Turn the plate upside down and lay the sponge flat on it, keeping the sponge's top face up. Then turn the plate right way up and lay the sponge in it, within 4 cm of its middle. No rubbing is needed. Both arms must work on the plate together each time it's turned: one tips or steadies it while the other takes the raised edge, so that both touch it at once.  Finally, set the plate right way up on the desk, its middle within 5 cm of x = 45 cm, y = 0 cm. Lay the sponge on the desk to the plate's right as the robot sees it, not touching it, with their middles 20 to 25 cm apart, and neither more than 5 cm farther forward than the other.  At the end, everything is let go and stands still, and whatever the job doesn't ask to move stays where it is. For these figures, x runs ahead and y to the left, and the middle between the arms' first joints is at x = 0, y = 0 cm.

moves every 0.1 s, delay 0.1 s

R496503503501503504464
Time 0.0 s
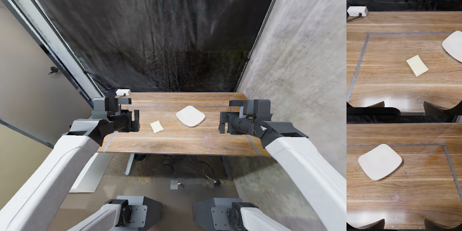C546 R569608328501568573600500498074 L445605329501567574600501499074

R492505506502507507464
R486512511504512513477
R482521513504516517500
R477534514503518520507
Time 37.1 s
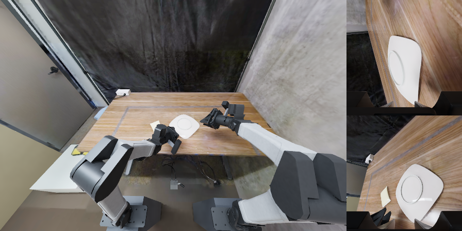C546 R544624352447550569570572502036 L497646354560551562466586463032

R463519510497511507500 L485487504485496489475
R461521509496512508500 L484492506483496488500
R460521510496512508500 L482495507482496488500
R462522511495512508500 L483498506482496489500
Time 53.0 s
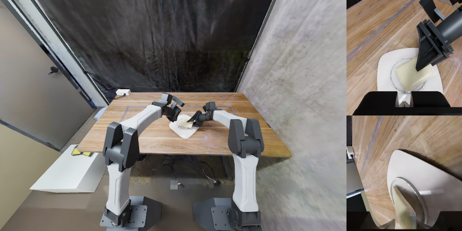C546 R528649370433564538554577466035 L504637367555572543560501420000

R528474486506500500500 L514506513503500499500
R525477484505499499500 L515505514503500499500
R519484492506495502500 L513504516503500498500
R516490499506492504500 L512504516503499498500
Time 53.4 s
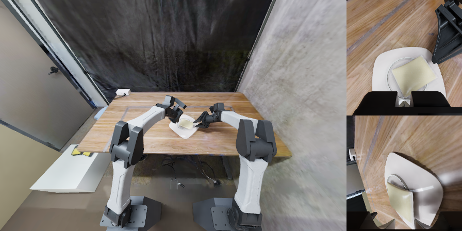C546 R538647366433563540553578466035 L508642369555572542560501420000

R512491503508488508500 L510504513503499499500
R510492506508485511500 L509504512
R507500506507485512500 L509502511
R503505502505487511500 L507500511
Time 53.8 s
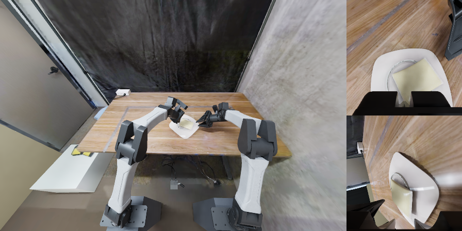C546 R543645367425555536550583476035 L510647372554572543561501420000

R500505498503490508500 L505497509
R495502499502494505500 L504495507
R493499503503496503500 L504494506
R492499507504498501500 L504494506
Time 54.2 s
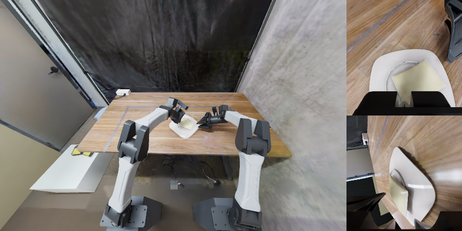C546 R544648366418549530545587480035 L511648373555572543561501420000

R491502508503499501500 L504495506
R491505509503499500500 L504496506
R491506509 L503496505
R491506508 L503495505
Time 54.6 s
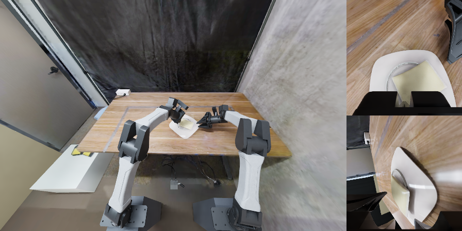C546 R544648366417548530544588482035 L512648373555572543561501420000

R491504507 L503494505
R492503507 L503494505
R493503507 L503494504
R493503507 L503494504
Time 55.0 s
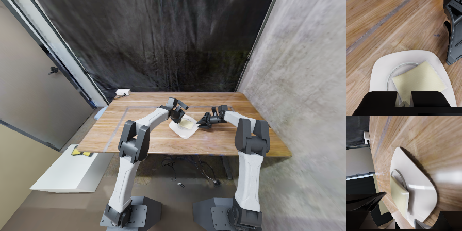C546 R543649366417548530544588482035 L512649374555572543561501420000

R493503507 L503495504
R493503507 L503495504
R494502506 L503494504
R496499505 L503495504
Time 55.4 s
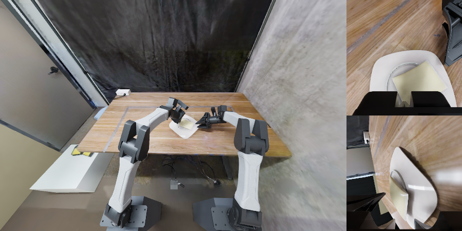C546 R542650366417547530544588482035 L512649374555572543561501420000

R499496505 L503494504
R502495505 L503495504
R502495505 L503495504
R502495504 L503494504
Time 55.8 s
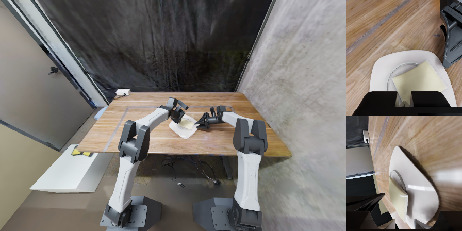C546 R541651367417547529544588482035 L512649374555572543561501420000

R502495504 L503494504
R502495504 L503494504
R502495504 L503494504
R502495504 L503494504
R502496504 L502495503
R502497503 L501497501
R501498502
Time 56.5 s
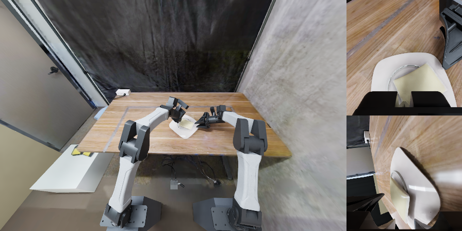C546 R541650367417547530544588483035 L512647375555571544560502420000

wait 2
R501499501
R501499501
hold
R499501499 L501506502499500500500
R496502498499501500500 L503513505498500500500
R494503497 L504517507
R492504496 L504519506497500500500
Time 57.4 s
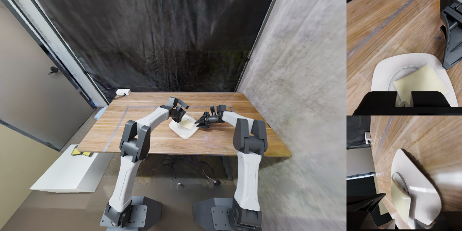C546 R541649368417547531544589484035 L513649376555571544561502420000

R491504494499500499500 L502519503
R490503494 L501516503500500499500
R491501495 L500512501
R491498496 L500511500
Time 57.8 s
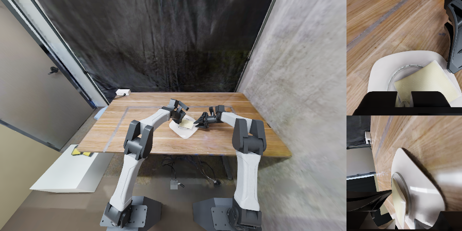C546 R539650368417546531543589484035 L514654378555571543561501421000

R491497498501501499500 L498512497
R491496498 L498510495499500501500
R489492500502501498500 L498507495
R488485504503501498500 L498507495
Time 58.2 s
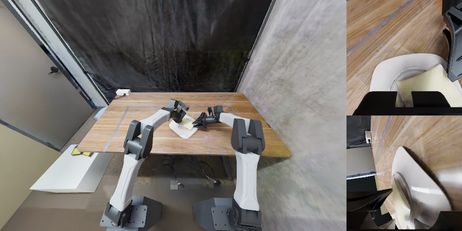C546 R536651368416545530542589484035 L514654379556569545561503421000

R485488507502501498500 L498506495
R484491509502501498500 L498506494
R483492511502501497500 L498506495
R483495513502502497500 L498506495
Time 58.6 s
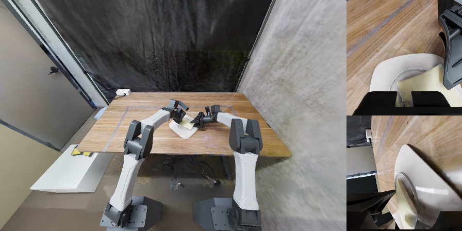C546 R531650369416545530542589484035 L514654379556569545561503421000

R484499512501502498500 L498506495
R484503510 L498506495
R487507509499502498490 L498506494
R490508508498502498490 L498507494
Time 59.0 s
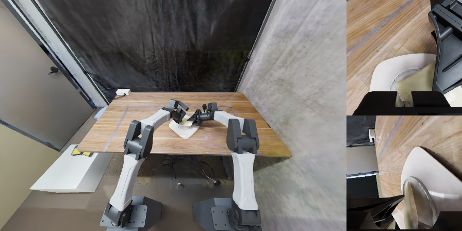C546 R525647372416544530542590487032 L514654379556569545561503421000

R495509505498502497486 L498506494497501501500
R499509502498502497495 L498504494497501501500
R503506500499502497489 L497489493498501500500
R506504500500502498500 L496474491
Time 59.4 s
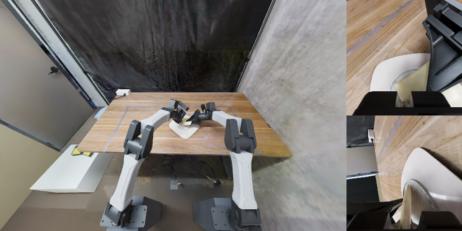C546 R524648374416545530542589486012 L514654379556569546561503421000

R507503499 L495466490499501500500
R508494499503502498500 L488459479
R507485498505501498500 L482453470498501500500
R512471494503501496500 L483447475505504500540
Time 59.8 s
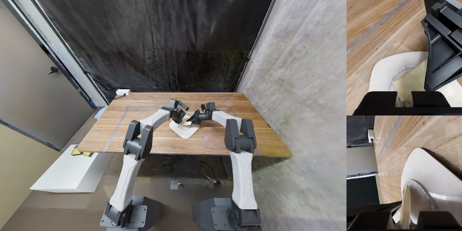C546 R524648374416545531543589486009 L513652376555571544561502421000

R518457490501502494500 L488446486512508500540
R531454483500502493500 L491455490515512502533
R541454480501502491500 L492463491517514504511
R544462479501502491500 L493468492516513504500
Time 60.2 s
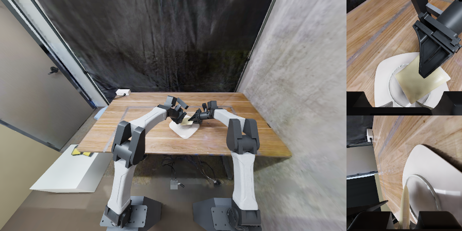C546 R527642371417547530544588484009 L510641371556569546556509418042

R546476474499501491500 L492467492517513504500
R544488470496500491500 L491463493519513504500
R543493467495500491500 L491461493520513504500
R544494467496499490500 L490461493521513504500
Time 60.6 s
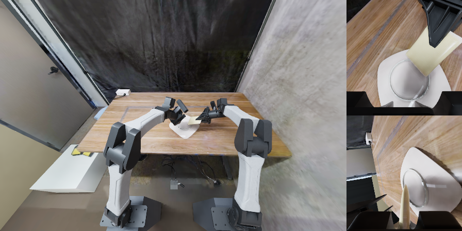C546 R540637367420552530548586481009 L507639368556568547547521414040

R545492467497499490500 L489462493522513504500
R540490469499499490500 L489466493520512504500
R539494471499498491500 L488468492521513506500
R538499472500498491500 L487468491524515507500
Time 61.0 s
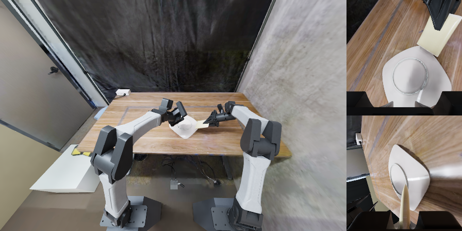C546 R553640360423558528553582476009 L504635365558565550535535413040

R532506474500498492500 L484470489526516508500
R527512477500498494500 L483470489528516508500
R516512480500498495500 L484471492529516508500
R508510483500497496500 L485472494530515508500
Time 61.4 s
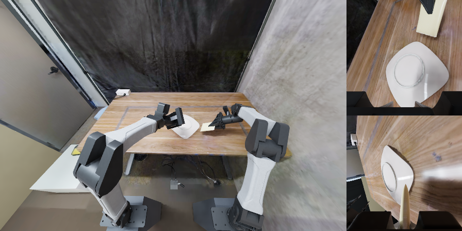C546 R562643356426561529556579476009 L500633360559561553519553417040

R504505487500498497500 L488474495531515509500
R504501490501498497500 L489476496531515509500
R504500491501499497500 L491478497531515510500
R504499491500499497500 L491479499531514510500
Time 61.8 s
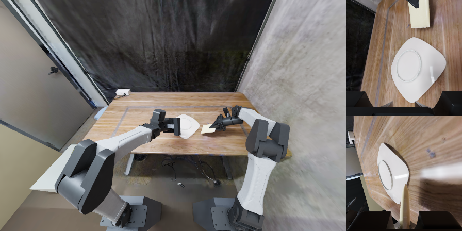C546 R562645355426561527556579476009 L496634356560556557502570429040

R504499492500499497500 L494484501527512508500
R504498492501499497500 L496487502523509505500
R504498492501499497500 L498487504519507503500
R504498492501499497500 L498488504516506502500
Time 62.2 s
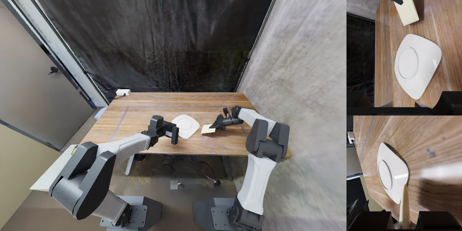C546 R562645354426561527556579476009 L494636355561551561489582443040

R504498492501499497500 L498490503513505501500
R504498492501499497500 L497496502509504501500
R504497494501499497500 L497501500506503501500
R504494496501500497500 L497505499503502500500
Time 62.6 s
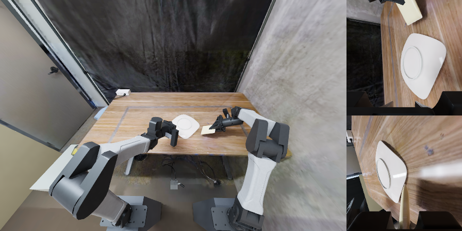C546 R562646353426562526557579476009 L494634356562545564486587453040

R503493498 L497510498
R503493498 L497509498
R502495498 L497507498
R502496498 L497503498
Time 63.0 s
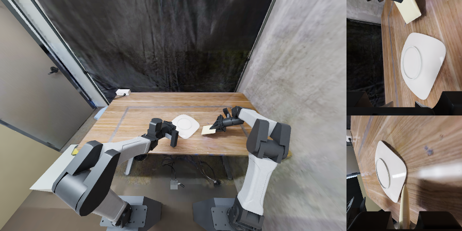C546 R563646353427563527559578477009 L494636357562544565486588454040

R502496498 L497502498
R501496498 L497503498
R502496498 L497503497
R501496498 L497504497
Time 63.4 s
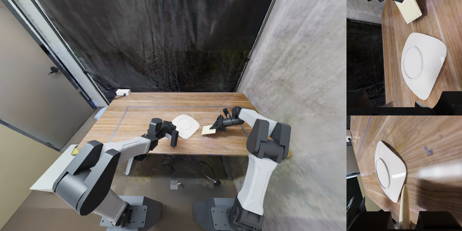C546 R563646353427563527559578477009 L495635357562543565486588454040

R501496498 L497504497
R501496498 L497504497
R501496498 L497504497
R501496498 L497504497
R500496498 L497504497
R500497498 L497503497
R499499498 L498502498
R499500498
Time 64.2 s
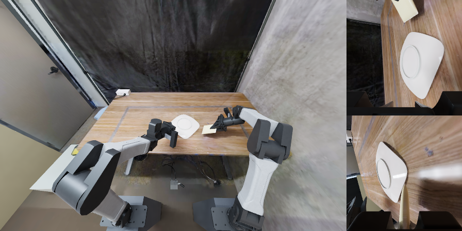C546 R563644353427563528559578478009 L494637356562544565486588454040

R499501498 L501498499
R499501498 L501498499
R499501498
R499501498
R499501498
R499501498
hold
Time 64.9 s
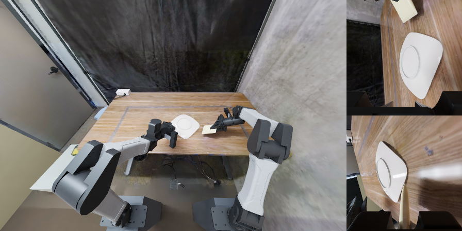C546 R563644353427563527559578477009 L494637356563544564485588454040

L500498500
L500498501
L500498501
R500515500499499502500 L499495500
R501530500498499503500 L499492500
R501533500498499504500 L498492500
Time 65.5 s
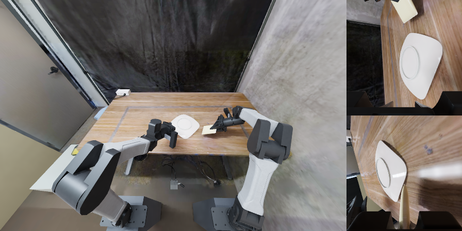C546 R563645352427563526559577477009 L494637356563544564485588454040

R501538501499499503500 L499493500
R500541503499499503500 L500495500
R495536505499499503511 L501497500
R490531507499500503511 L501499500
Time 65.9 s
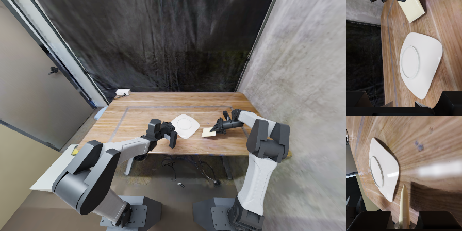C546 R564651351427563525559577475011 L494637356563544564485588454040

R490525507500500503515
R492522506500500503508
R501514504499500503512
R509507502499500504505
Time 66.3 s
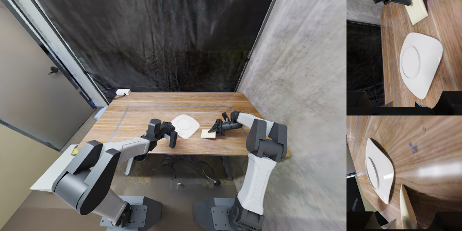C546 R564654351427563525559577476030 L494637356563544564485588454040

R517506498499500504500
R523506495499500504500
R529507493499500504500
R530508490498500504500
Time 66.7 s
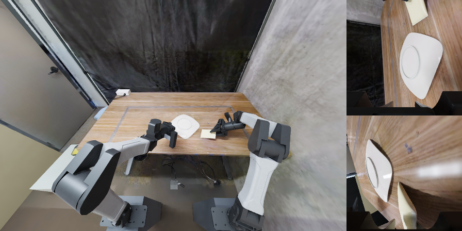C546 R569653350427563526559577476035 L494637356563544564485588454040

R527510490498499504500
R525512489498498504500
R512499500503498501500 L499496500
R501486511507497497500 L499493500
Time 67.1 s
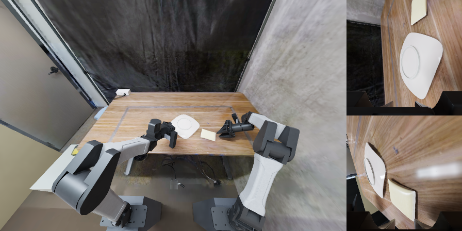C546 R579653347427563527558578475035 L494637356563544564485588454040

R492476518510498495500 L499490500
R481475528513498492465 L502495500502501502500
R471476535514498491465 L504501501504502503500
R469484536513500491479 L504503502505502503500
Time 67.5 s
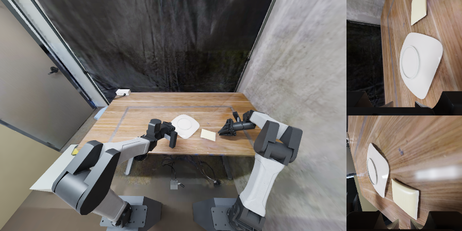C546 R578648349429564530561577481011 L494637356563544564485588455040

R468495538511501492500 L503511503507502504500
R470503539510503492500 L503522503507502505500
R473504543511503491500 L503530502506502506500
R471503545512503491500 L503530502507502506500
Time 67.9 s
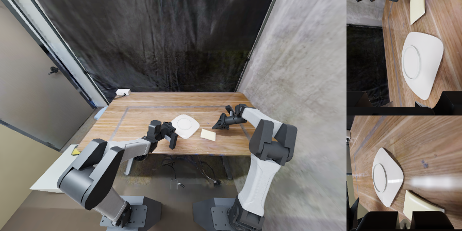C546 R567645357434567535568572490000 L494639357564541565481590461040

R469501547513503490500 L503523503509502505500
R470501548513503490500 L502519505510502505500
R469502548513503490500 L502516505510502504500
R469502549514503490500 L501515504509502504500
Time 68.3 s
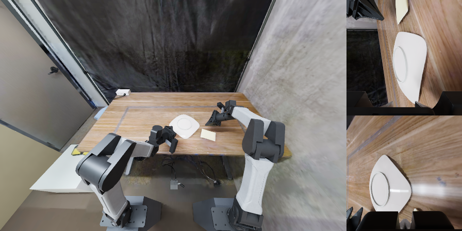C546 R557647366441570540575566497000 L495648357564541565476591466040

R471503550514503490500 L501513503508501503500
R470510549513503489500 L501509505506501502500
R472517546510503489500 L502505507504500502500
R474523541508503490500 L502502508503500501500
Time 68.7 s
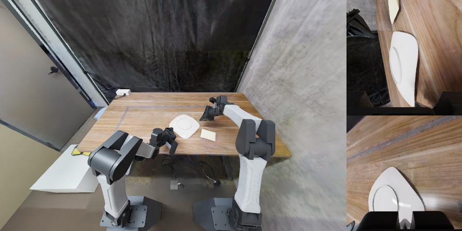C546 R548645377448570549582556506000 L495652357565539566473592472040

R483524530504503493500 L502501507
R487523526503503495500 L503504508
R489521524503503496500 L503506509
R487519525504502496500 L503507510
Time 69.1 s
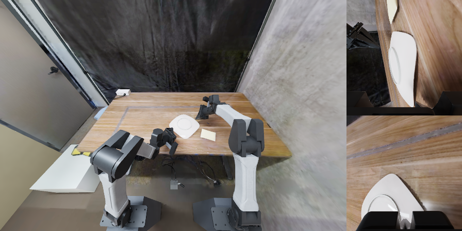C546 R543648383455572552587549508000 L495653357565539566473592472040

R484520522503502497500 L503506511
R483519519503501498500 L504501511
R484519517 L503499511503499500500
R487520516 L503498510503499500500
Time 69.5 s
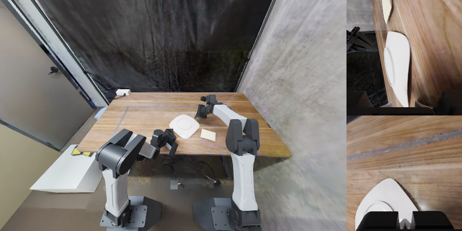C546 R541650386458573554589544509000 L495657358564540565472592471040

R489521517 L503500509
R489522516 L503501509
R488520514 L503501508
R488517513 L503499508
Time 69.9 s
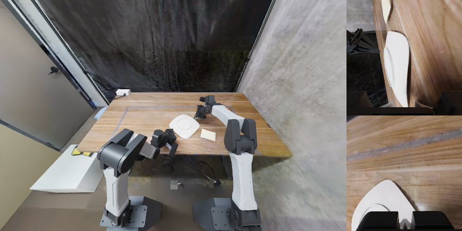C546 R541653387459573555590544508000 L496657358565539566473592472040

R488514512 L503499508
R488512512 L503499508
R489513512 L503499508
R488513511 L503499508
R489513511 L503499508
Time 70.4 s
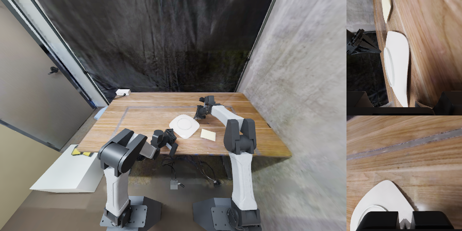C546 R541653388459573555590544508000 L496657358565539566473592473040

R489513511 L502499506
R489514511 L501499503
R489514510
R489514510
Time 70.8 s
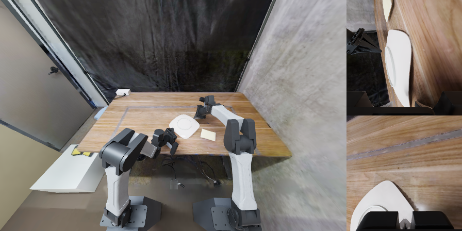C546 R541653388459573555590543508000 L496657360564538566473593473040

R489514510
R489514510
R489514510
R489514510
R489514510
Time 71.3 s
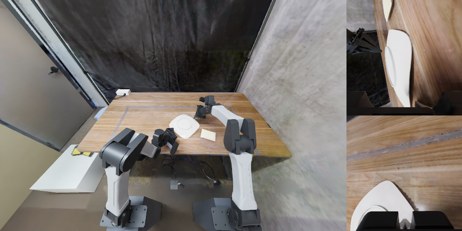C546 R540653388459573555590544508000 L496657360564538567473593474040

R490513508
R493510504
R497503503
R500500503
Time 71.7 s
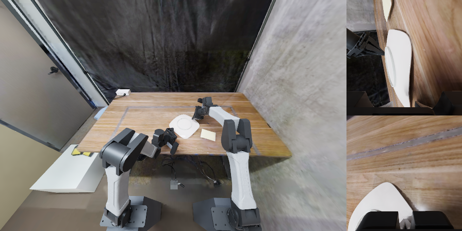C546 R538657390458572555589545508000 L496657360564538567473593474040

R501500502
R501500502
R501500502
R501500502
hold
R501500502
R499504504500499499500 L501500501
R498509505499498499500 L501499502501500500500
R499515502 L504504502500500499500
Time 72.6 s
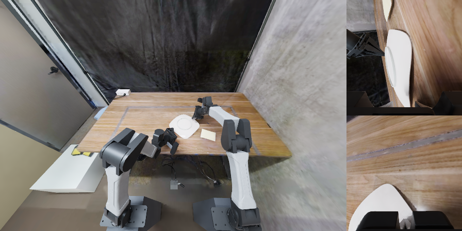C546 R537656391458571556589545509000 L496657360564538567473593474040

R500520496497498499500 L507509501499499499500
R500520492497498499500 L512508500
R501523491497498499500 L514507499
R501524491497498499500 L516507498496499499500
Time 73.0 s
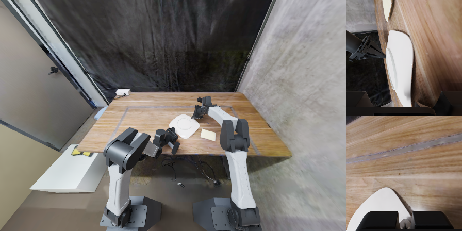C546 R537657393458571557589545510000 L499657361564536568473593476039

R501525489496499499500 L517507499496499498500
R501524488495499499500 L515494503496498498500
R502522487494500499500 L512480506497498498500
R502522485493499499500 L508480505497498499500
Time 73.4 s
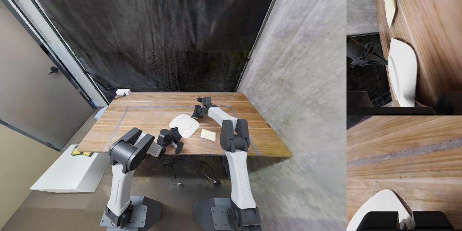C546 R537657395458568560589545512000 L505657362565536567473593476039

R502521485493500499500 L509475507
R502519485493500499500 L510468510498499499500
R502521484492500499500 L514458513
R502523483492499498500 L515451514
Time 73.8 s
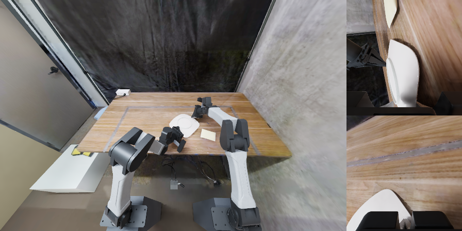C546 R537657395458568561589545512000 L508656364563540566472592472039

R501520482491499499500 L514448512501499498494
R500518482491498499500 L512450510500499498494
R500504481491498499500 L510452508499499498484
R500489480492498499500 L508453507499499498492
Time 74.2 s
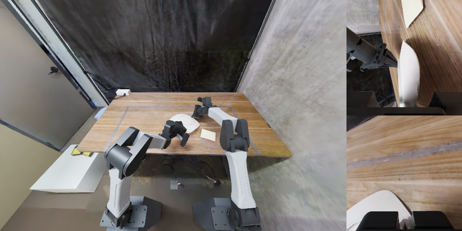C546 R537657396459567561589544511000 L513645369564538567472592474029

R513484477494494498540 L508455507499499499480
R527481475496491497540 L508458507498499499492
R524481477497491498540 L504467503498499499493
R526472474500488498529 L501484498496499501492
